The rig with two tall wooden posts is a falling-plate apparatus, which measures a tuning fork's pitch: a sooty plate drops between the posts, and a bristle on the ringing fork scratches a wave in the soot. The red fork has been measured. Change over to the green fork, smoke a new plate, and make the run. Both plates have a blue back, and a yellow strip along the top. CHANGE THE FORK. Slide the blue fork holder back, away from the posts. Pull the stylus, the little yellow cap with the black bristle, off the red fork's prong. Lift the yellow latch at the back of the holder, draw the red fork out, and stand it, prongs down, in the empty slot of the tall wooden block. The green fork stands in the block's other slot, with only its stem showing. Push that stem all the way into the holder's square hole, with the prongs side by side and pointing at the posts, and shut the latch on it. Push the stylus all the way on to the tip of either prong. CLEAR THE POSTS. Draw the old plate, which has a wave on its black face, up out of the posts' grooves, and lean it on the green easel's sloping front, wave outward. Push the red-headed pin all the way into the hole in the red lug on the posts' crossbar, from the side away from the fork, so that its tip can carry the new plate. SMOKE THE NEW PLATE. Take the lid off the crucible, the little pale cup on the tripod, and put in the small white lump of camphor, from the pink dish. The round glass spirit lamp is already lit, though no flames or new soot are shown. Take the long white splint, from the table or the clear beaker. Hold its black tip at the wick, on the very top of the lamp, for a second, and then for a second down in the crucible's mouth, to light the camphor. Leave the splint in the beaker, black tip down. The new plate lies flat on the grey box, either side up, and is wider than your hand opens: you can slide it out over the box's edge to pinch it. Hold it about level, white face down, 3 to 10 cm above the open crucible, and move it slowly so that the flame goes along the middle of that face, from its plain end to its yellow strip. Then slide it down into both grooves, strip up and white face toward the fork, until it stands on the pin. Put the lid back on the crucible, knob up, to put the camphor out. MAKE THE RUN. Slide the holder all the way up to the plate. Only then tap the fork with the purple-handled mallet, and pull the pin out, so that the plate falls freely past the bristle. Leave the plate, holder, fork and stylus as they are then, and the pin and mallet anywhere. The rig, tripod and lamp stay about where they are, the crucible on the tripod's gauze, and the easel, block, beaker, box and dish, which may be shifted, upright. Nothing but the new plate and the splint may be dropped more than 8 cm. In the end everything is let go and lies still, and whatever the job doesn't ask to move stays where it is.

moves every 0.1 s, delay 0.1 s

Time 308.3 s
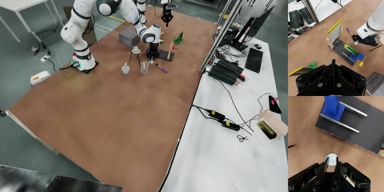C554 R540713521500600501600500508030e451574492 L574653584514590460406500466000e522546707

R499500500500500500471
R499501500500500500486
R498501501500500500493
R498501501500500500493
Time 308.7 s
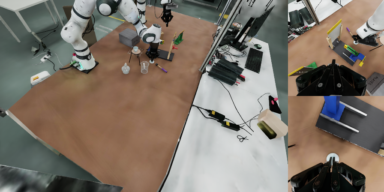C554 R540712521499600501600501508007e450573492 L574653584514590460406500466000e522546707

R498501501500500500493
R498501500
R498501500
R498501500
hold
R498490500
R499479500
R499459500500502500493
R499438500500504500493
R499419500501506500493
R497409501501507500493
R496429500502506500493
